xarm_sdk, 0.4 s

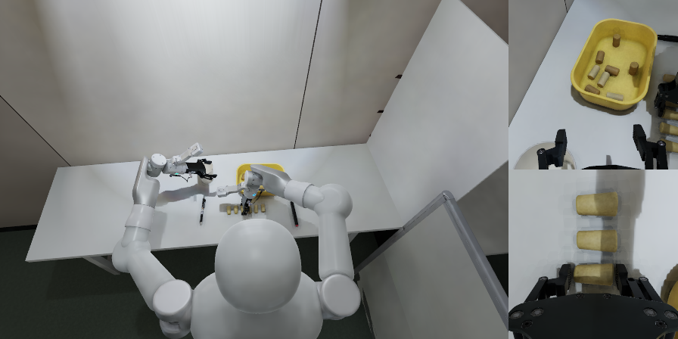R 466 34 26, -6 25 -97, 100 4 -5, 44. L 593 169 187, 27 -77 -58, -95 -33 0, 71. Camera -112 7 1248, 55 -3 -84, -6 -100 -1
right.set_servo_cartesian([466.2, 34.1, 25.6, -177.2, -14.5, 91.8])
right.set_gripper_position(529)
left.set_servo_cartesian([592.5, 168.7, 187.4, -179.7, -54.8, -71.2])
left.set_gripper_position(850)

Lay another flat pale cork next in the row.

right.set_servo_cartesian([499.7, 23.7, 95.7, -181.7, -18.5, 75.7])
right.set_gripper_position(521)
left.set_servo_cartesian([592.5, 168.7, 187.3, -179.7, -54.8, -71.2])
